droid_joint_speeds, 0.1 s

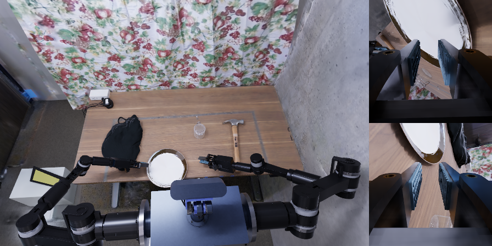R joints -41 24 -110 -21 -10 -1, 409 -87 92, 40 80 -44, 41 27 87, 20. L joints 34 13 -88 31 -55 54, 402 261 91, 11 -80 -59, 52 55 -65, 21. Camera -138 44 1384, 54 -3 -84, -6 -100 -1

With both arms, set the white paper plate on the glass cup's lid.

[0.01, 0.32, 0.16, -1.18, -0.42, 0.15, 0.74, 0.56, -0.33, -0.04, -0.79, 0.01, -0.52, 0.74]
